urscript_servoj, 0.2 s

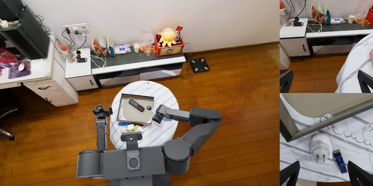R joints -53 52 88 -118 -59 -13 76, 307 -197 103, 3 2 -100, 83 -56 1, 73. L joints -5 -5 1 104 4 0 -31, 439 236 103, 93 2 -37, 1 -100 -3, 99. Camera -14 -35 1238, 43 -3 -90, -8 -100 -1
servoj([-0.9283, 0.8999, 1.5292, -2.0532, -1.0367, -0.2329, 1.3219]) # right
rq_move(68) # right
servoj([-0.0869, -0.0924, 0.0224, 1.8141, 0.0673, -0.0023, -0.5405]) # left
rq_move(2) # left

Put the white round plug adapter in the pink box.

servoj([-0.9486, 0.9243, 1.5805, -2.0850, -1.0410, -0.2365, 1.3194]) # right
rq_move(66) # right
servoj([-0.0837, -0.0964, 0.0256, 1.8142, 0.0720, -0.0045, -0.5435]) # left
